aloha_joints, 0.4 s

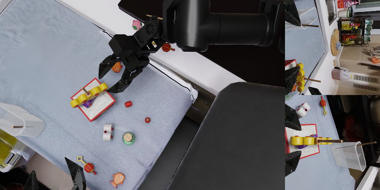R joints 0 -41 21 -123 -12 42 39, 390 -83 171, 33 69 -64, 90 -43 0, 45. L joints 43 34 6 -130 25 2 -17, 367 176 260, 80 -56 -21, -57 -82 2, 84. Camera 176 27 926, 12 -19 -97, -84 -55 0
[0.749, 0.591, 0.112, -2.276, 0.433, 0.038, -0.300, 0.89, 0.003, -0.710, 0.372, -2.154, -0.212, 0.731, 0.675, 0.48]

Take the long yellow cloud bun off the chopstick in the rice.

[0.733, 0.577, 0.092, -2.213, 0.399, -0.049, -0.326, 0.89, 0.003, -0.710, 0.372, -2.154, -0.212, 0.731, 0.675, 0.47]
